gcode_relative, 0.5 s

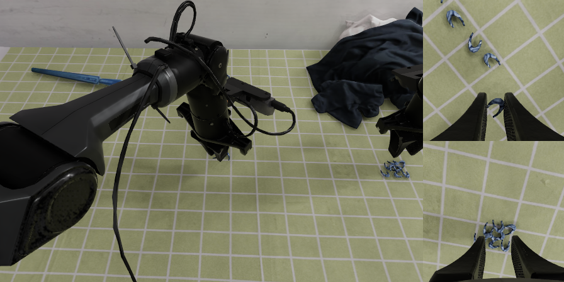R 434 -326 48, 3 1 -100, 16 -99 0, 26. L 432 9 47, 13 -12 -98, -65 -76 0, 14. Camera 11 18 525, 68 0 -73, 0 -100 -1

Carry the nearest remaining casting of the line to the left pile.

T1 G91 G1 X3.7 Y73.0 Z6.4 A0.6 B-2.1 C4.4 S26.9
T2 G91 G1 X9.5 Y68.6 Z8.2 A1.0 B1.0 C4.1 S0.0
